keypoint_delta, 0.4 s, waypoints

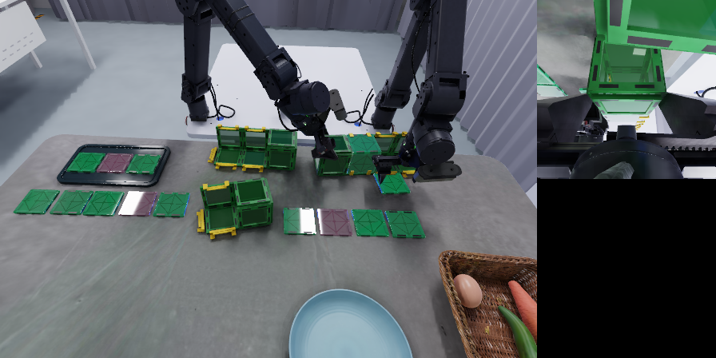R 171 482 577, 66 75 4, -6 0 100, 81. L 347 536 507, 0 100 2, 100 0 5, 86. Camera 560, 1 73 69, 100 -1 0

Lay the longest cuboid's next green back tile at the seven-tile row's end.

R501500501496500531501499469 L490506499501502498492499495
